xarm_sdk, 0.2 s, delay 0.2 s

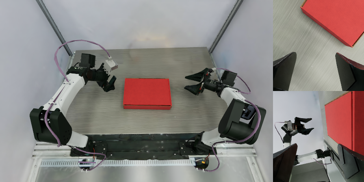R 328 -265 180, 57 79 -22, -14 -17 -98, 80. L 344 185 168, 38 -58 -72, -82 -57 2, 79. Camera -112 24 853, 50 1 -87, -1 -100 -2
right.set_servo_cartesian([327.8, -264.6, 179.9, -102.5, 0.9, -36.1])
right.set_gripper_position(732)
left.set_servo_cartesian([343.7, 185.4, 167.6, 178.8, -43.6, -54.7])
left.set_gripper_position(726)

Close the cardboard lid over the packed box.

finish()
